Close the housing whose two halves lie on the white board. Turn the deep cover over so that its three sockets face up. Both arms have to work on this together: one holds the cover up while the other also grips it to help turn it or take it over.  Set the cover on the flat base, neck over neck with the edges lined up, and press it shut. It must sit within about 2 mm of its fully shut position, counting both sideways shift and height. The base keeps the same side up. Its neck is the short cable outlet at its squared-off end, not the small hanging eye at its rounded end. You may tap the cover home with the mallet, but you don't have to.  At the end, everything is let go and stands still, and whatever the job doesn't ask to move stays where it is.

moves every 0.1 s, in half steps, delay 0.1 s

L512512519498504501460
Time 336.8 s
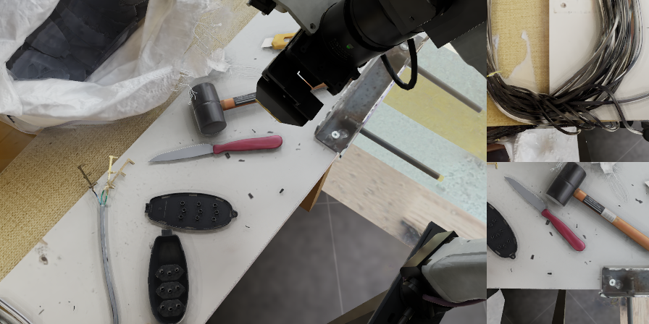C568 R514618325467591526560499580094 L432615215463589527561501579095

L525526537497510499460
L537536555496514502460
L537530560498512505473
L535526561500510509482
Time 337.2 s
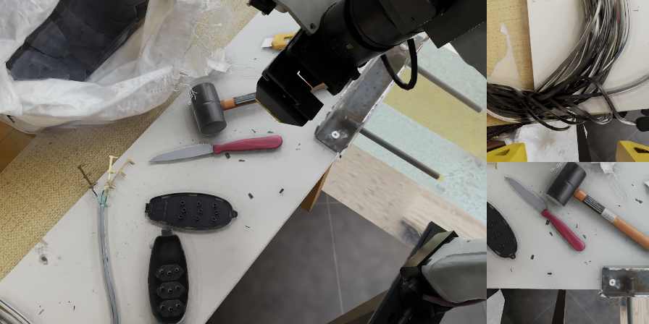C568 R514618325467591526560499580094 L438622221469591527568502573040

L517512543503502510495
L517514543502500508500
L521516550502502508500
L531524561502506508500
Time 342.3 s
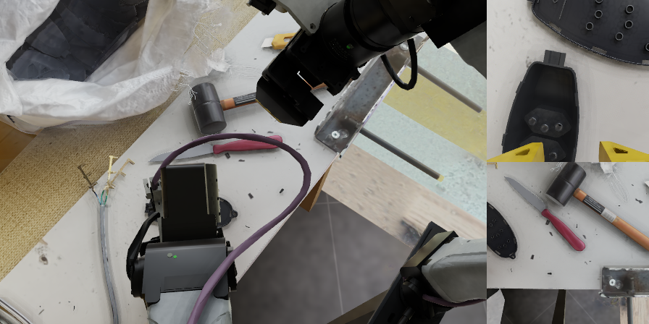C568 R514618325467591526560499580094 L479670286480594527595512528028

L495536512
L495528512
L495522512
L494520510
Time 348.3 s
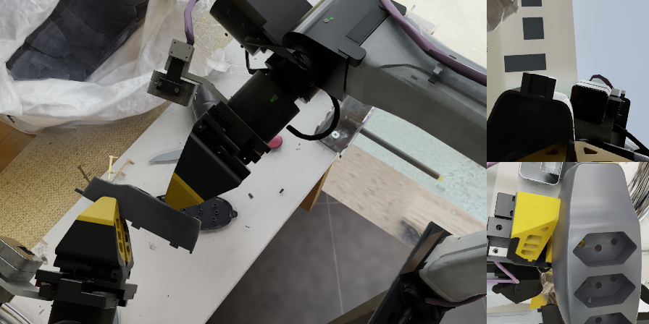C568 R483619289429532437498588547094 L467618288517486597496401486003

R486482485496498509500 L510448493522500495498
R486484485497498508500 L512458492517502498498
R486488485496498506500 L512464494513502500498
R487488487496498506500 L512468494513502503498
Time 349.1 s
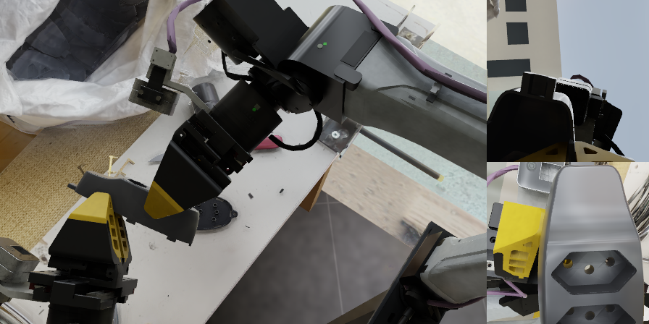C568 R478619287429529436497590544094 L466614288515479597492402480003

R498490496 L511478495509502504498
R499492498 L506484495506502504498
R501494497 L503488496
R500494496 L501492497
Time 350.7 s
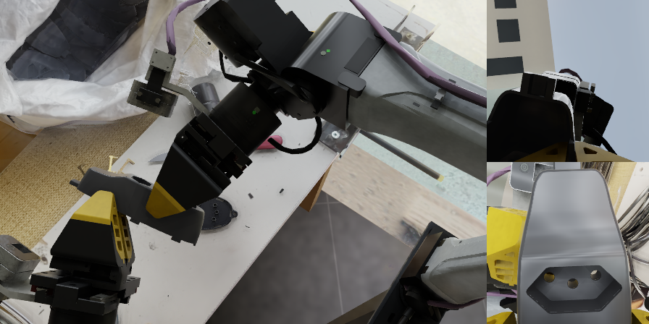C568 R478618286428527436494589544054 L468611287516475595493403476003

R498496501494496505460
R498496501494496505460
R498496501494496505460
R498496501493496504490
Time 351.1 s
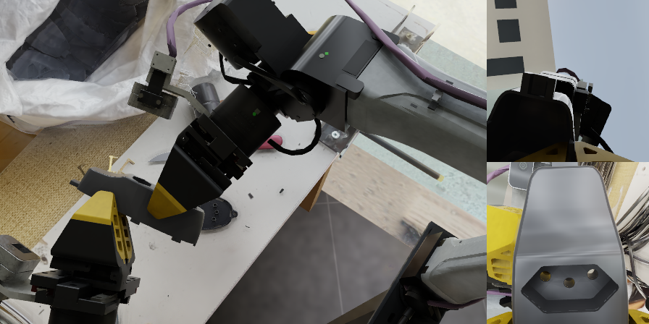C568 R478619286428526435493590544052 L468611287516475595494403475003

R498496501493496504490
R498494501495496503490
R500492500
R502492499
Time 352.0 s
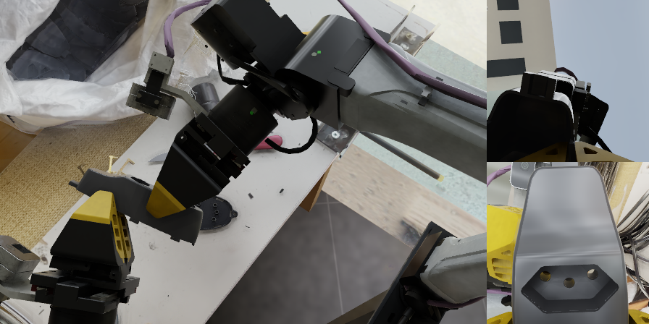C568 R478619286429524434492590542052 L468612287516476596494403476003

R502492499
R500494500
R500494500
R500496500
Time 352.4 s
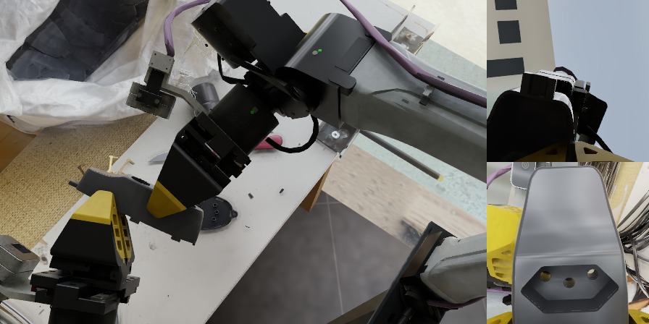C568 R478619286429524433491590542052 L468611287516475595494403475003

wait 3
L500502500497500499526
L500502500497500499526
R496504502 L499506503497498499518
R496514504506506495490 L495506503
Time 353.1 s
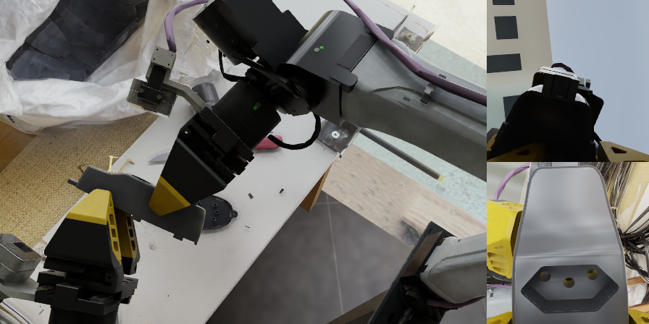C568 R479616285430519431487592538052 L468610287517474595492403475027

R496518504508506494490 L495506503
R496518504508506494490 L494506501
R497518504508506494490 L489512488
R499516503506504495490 L481516471
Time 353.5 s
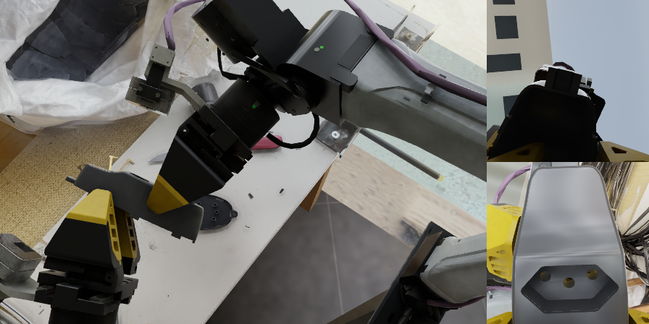C568 R478616286429520432488591539052 L468610287517474595491403475027

R501520502506502495490 L472524458491490509500
R504522500508500494490 L464526446486484516500
R506532499517498489490 L461522455480478523500
R506538499524496486490 L458530465472476525500
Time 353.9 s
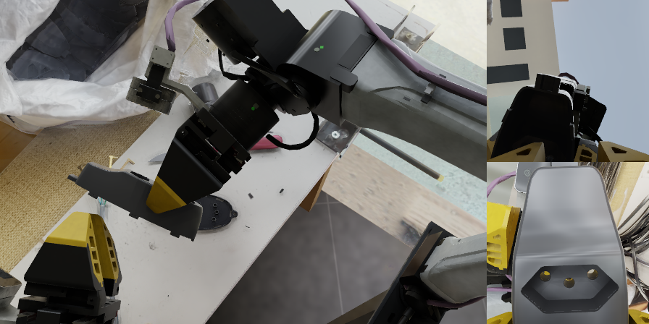C568 R478619287429525434491590543052 L463611281512477597497403477027

R504548500536494482490 L452544480465472524500
R505558497541492479490 L444552488461470524500
R507570496545492477490 L440544492462468526500
R508578498547492474490 L436534492465466529500
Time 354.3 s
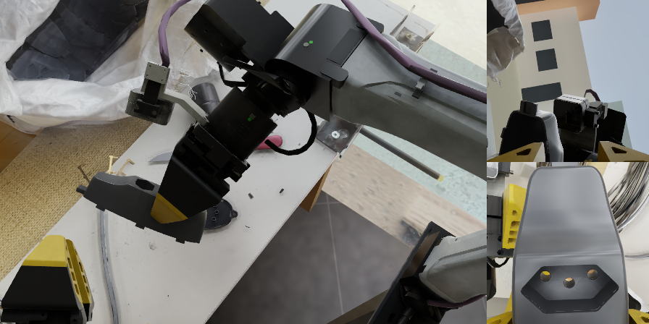C568 R478625287432541439497582558052 L457613277501491600512401491027

R507584501548494476490 L441530490467468528500
R508590503549494473490 L446530487470470524500
R509598504549494473490 L456526484474474520500
R510600506549494473490 L463522485480478517500
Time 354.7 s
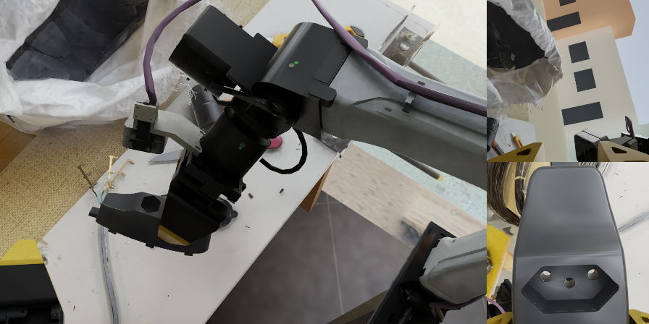C568 R479636286440562449503566575052 L449616276488504599525403507027

R509598509550494475490 L474514488486486512500
R505594511551496477490 L483506493493490508500
R505592513551496477490 L488498495496494506500
R503584514550496479490 L491494496498496505500
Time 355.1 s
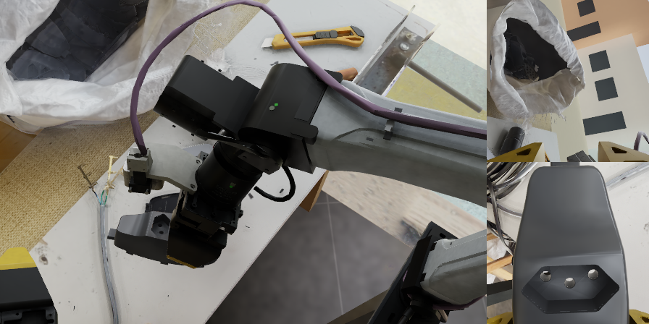C568 R480650285451579463508546589052 L446619275481510598528405516027

R502562517538498483490 L494494496
R501556515535498485490 L494492496
R503550514533498486490 L494492496
R505550509530498485490 L496494497
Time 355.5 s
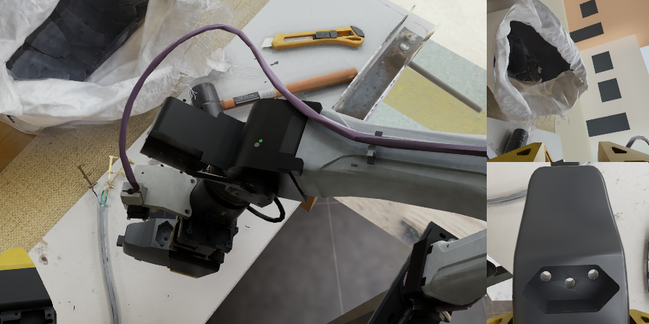C568 R480658286458588479508527596052 L445619275480511597529406517027

R506544508524498486490 L499496498
R505538509522500486490
R505536509521500487490
R504536504520498486490
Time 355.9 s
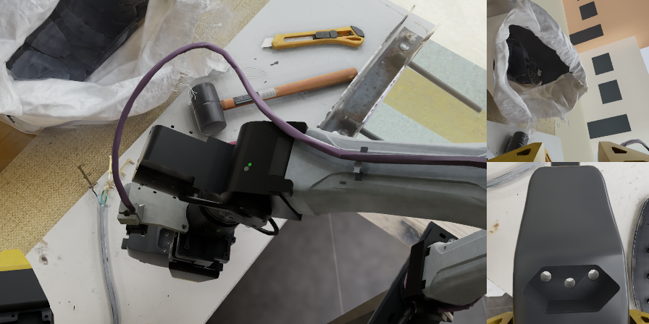C568 R481663286463592490508514599052 L445618274480511597530406516027

R507534505518500487490
R507532505518500487490
R509530504518500487490
R508526503514500488490
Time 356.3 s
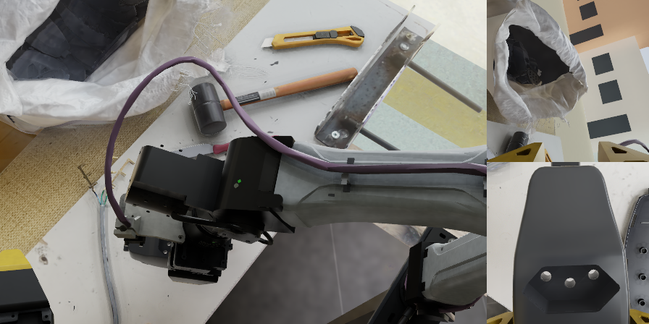C568 R480665286466594497507505600052 L445618274480511597530406516027

R508522503509502491490
R506518504505502493490
R508516503504502494490
R507516501501502493490
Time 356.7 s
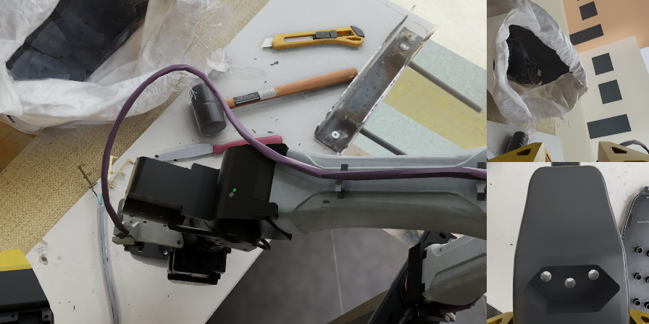C568 R480666287468595501506501600052 L445618274480511597530406516027

R508516498501500493490
R508514498501500493490
R505510497
R504504500
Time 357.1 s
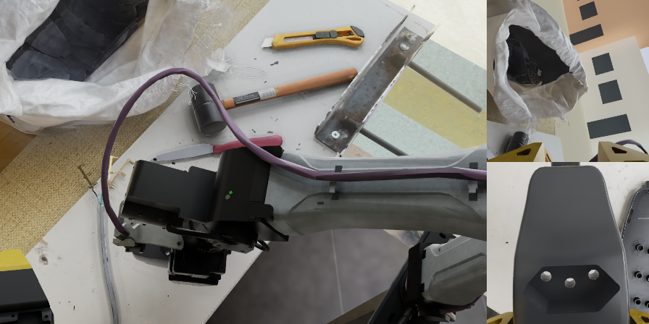C568 R481668287470595502507500600052 L445618274480511597530406516027

R504502500
hold
hold
hold
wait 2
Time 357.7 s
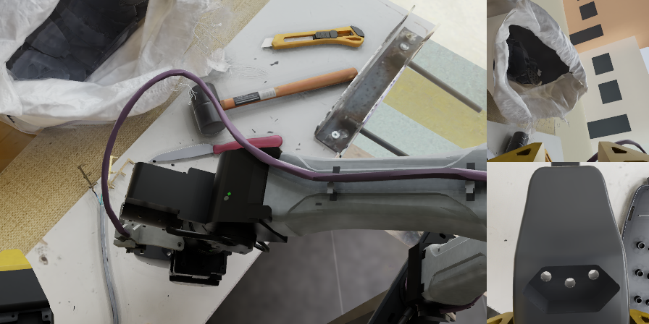C568 R481668287471596502507500600052 L445618274480511597530406516027

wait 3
R500500518
R502502535501500502490
R503504555502500504490
R503510568
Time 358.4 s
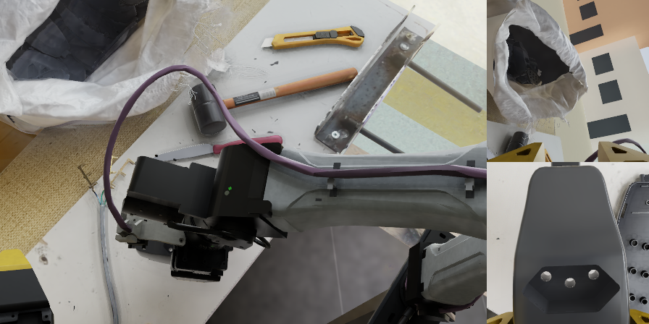C568 R482669290471596503508499600052 L445618274480511597530406516027

R501518569503496505490
R498524566503494505490
R494528546502492508490
R489528530502492508490
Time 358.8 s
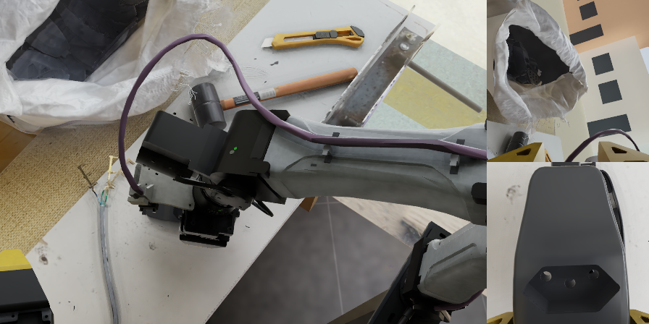C568 R484672301472596506511497599052 L445618274480511597530406516027

R487526513500492509490
R484524508499494507490
R485522505499496507490
R485520505499496507490
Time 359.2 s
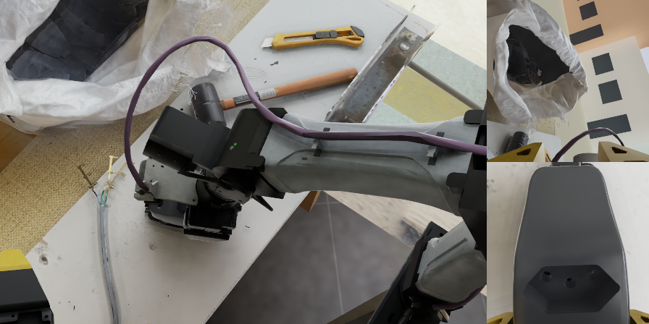C568 R484677303472596506509497600052 L445618274480511597530406516027

R487518505499496507490
R488518504499496507490
R488516504499498507490
R488516504499498507490
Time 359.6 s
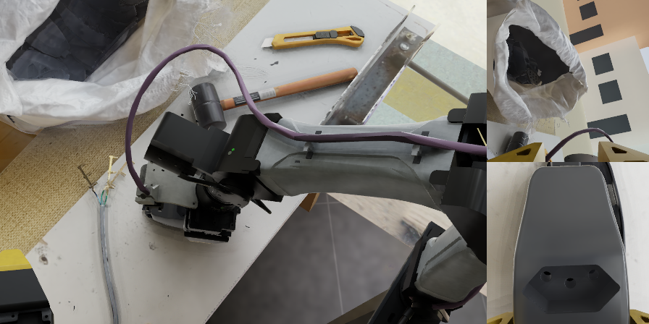C568 R484680303472596505508497600052 L445618274480511597530406516027

R488512504499498507490
R490512503498498505490
R495510503
R498512501496498500490
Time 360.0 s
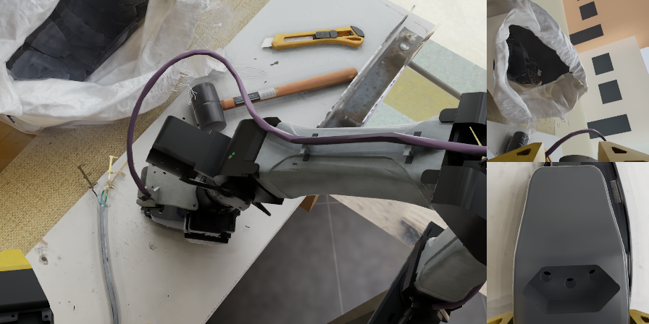C568 R484682303471595506508497600052 L445618274480511597530406516027

R502514499
R506516499
R506516499
R508516498
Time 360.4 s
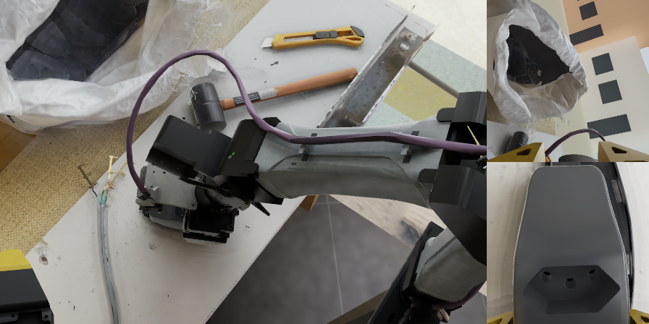C568 R483682304470595505508497600052 L445618274480511597530406516027

R508516498496498496490
R508514498496498496490
R508514498496498496490
R508514498496498496490
R508514498
R508514498
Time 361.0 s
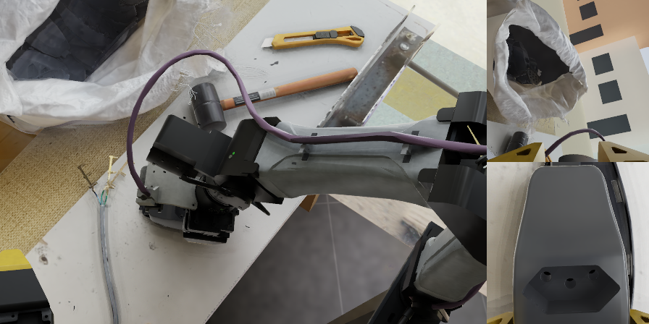C568 R483682304469595505508497600052 L445618274480511597530406516027

R508502498
R507490496
R505464493
R505438488
R496408471
R484386454501500506490
R481406445503500510490
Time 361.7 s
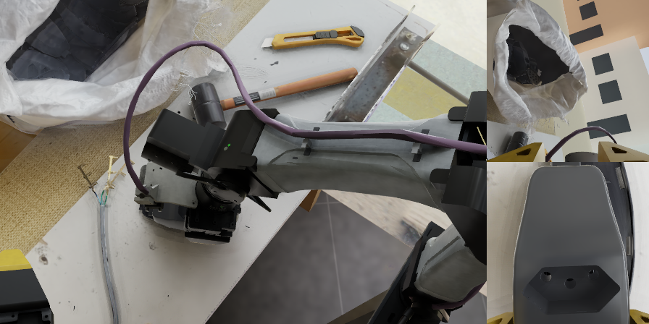C568 R484677301474597503507499600052 L445618274480511597530406516027

R485440449504502507490
R494472462
R493482472502506504490
R488480481504504507490
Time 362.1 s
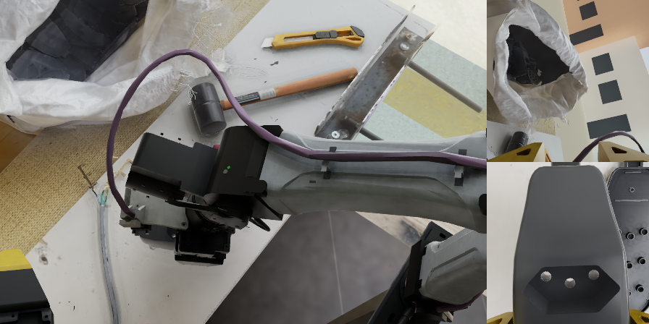C568 R482670293472596502505499600052 L445618274480511597530406516027

R489486488504504507490
R488490490505504509490
R489496492503504510490
R489498492503502510490
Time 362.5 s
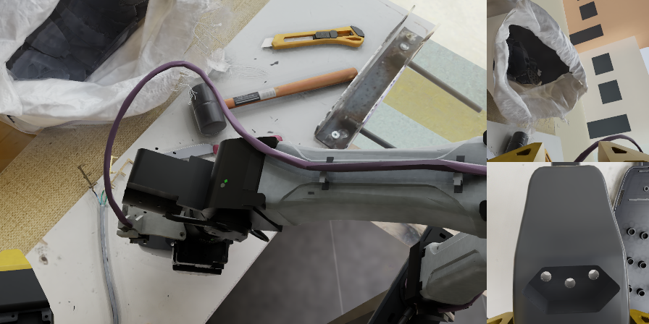C568 R482670290473596503506499600052 L445618274480511597530406516027

R487494496503502510490
R483486497504502512490
R484484499504502512490
R487484500503500510490
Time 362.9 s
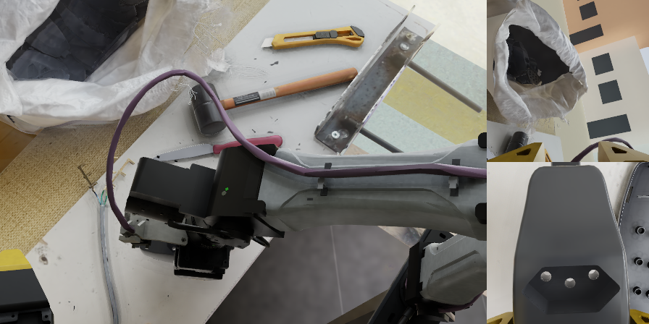C568 R482672289473596503507499600052 L445618274480511597530406516027

R488484499503500510490
R488484499503500510490
R491484500502500508490
R491486500503500505490
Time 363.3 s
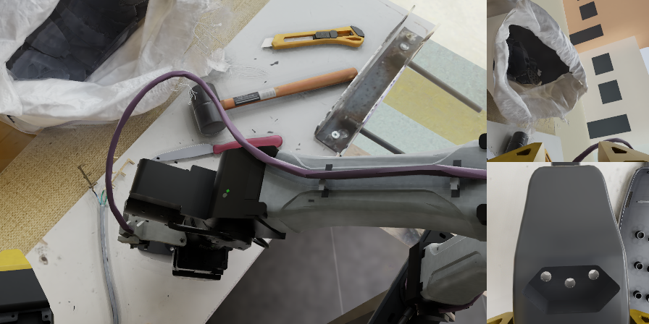C568 R482671289471596504507498600052 L445618274480511597530406516027

R496492500
R496496500
R496496502
R496496502
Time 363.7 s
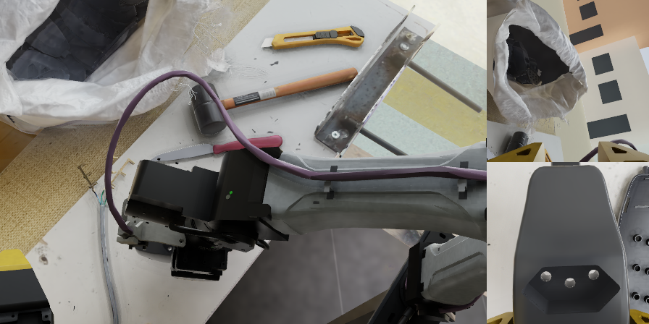C568 R481671289470595505506497600052 L445618274480511597530406516027

R496496502
R496496502
R496496502
R496496502
R496496502
R496496502
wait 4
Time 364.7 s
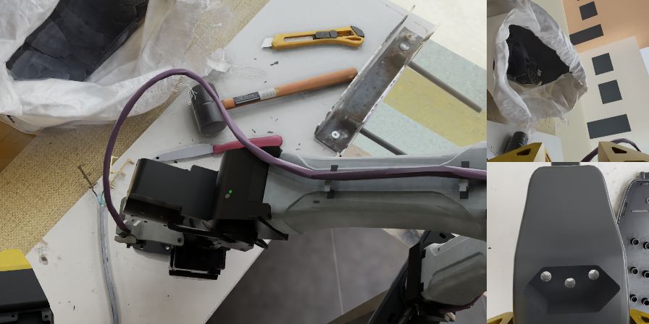C568 R480670289469595505507497600052 L445618274480511597530406516027

R503502523
R501502547
R499508570497500499490
R501516573
R500524558496494496490
R499532538496492496490
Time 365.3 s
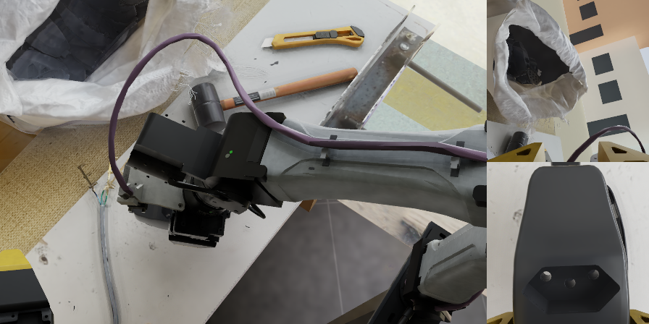C568 R481670301469595507511496599052 L445618274480511597530406516027

R495532525495492498490
R494530514496492500490
R494530505496494500490
R495532498496494500490
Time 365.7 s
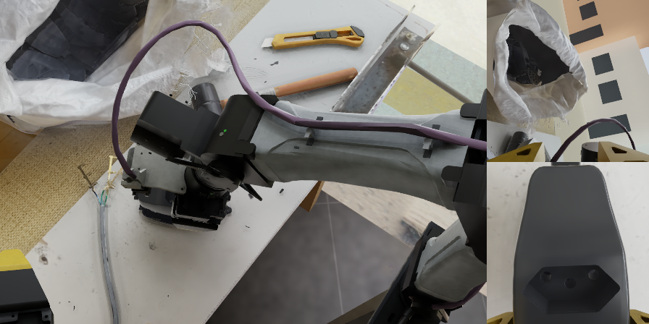C568 R481673306470595507510496599052 L445618274480511597530406516027

R500534496496496500490
R504538494495496498490
R507542492494496496490
R509544491493496495490
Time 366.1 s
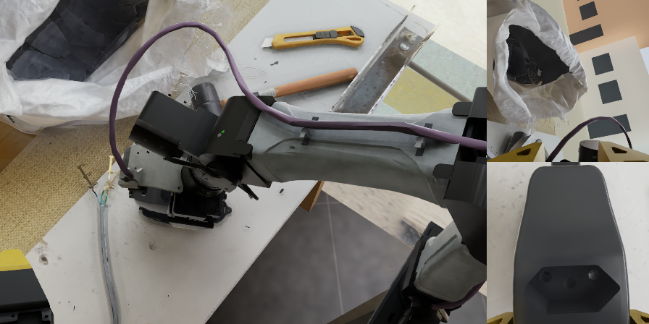C568 R479674307468594507509495599052 L445618274480511597530406516027

R512544492493498495490
R513542491493498495490
R513538491493498495490
R512534492493498495490
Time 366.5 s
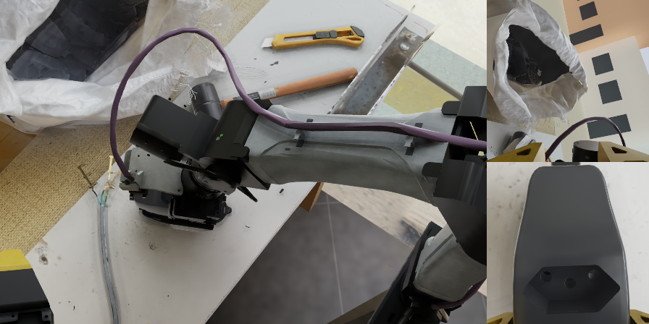C568 R479676307468594507509495600052 L445618274480511597530406516027

R513530491493498495490
R513530491493498495490
R515530490493498495490
R515530490493498495490
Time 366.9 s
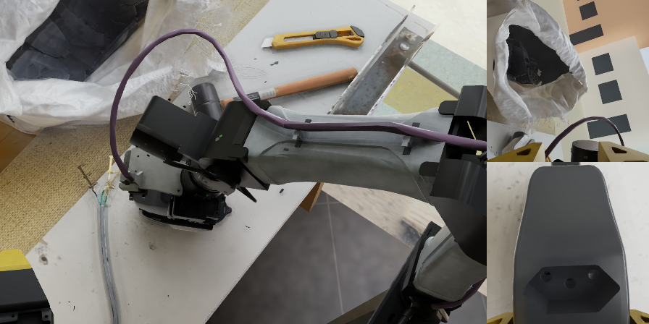C568 R479677307468594507509495600052 L445618274480511597530406516027

R513526491495498494490
R506514495
R501504497
hold
